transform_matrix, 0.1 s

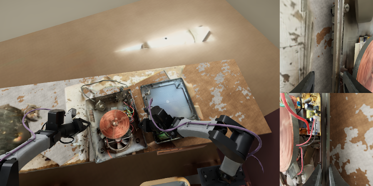R 286 -46 43, 29 65 -70, 14 -75 -64, 7. L 324 241 53, 34 -57 -75, 10 -77 63, 34. Camera 5 -1 951, 46 -7 -88, -14 -99 0
right matrix: 0.948 0.137 0.286 0.286 -0.088 -0.753 0.652 -0.046 0.305 -0.643 -0.702 0.043; gripper: 0.007
left matrix: 0.934 0.098 0.343 0.324 0.291 -0.768 -0.570 0.241 0.208 0.632 -0.746 0.053; gripper: 0.034

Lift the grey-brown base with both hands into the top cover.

right matrix: 0.949 0.137 0.285 0.286 -0.087 -0.754 0.651 -0.046 0.304 -0.643 -0.703 0.043; gripper: 0.000
left matrix: 0.930 0.086 0.359 0.342 0.291 -0.766 -0.573 0.226 0.226 0.637 -0.737 0.044
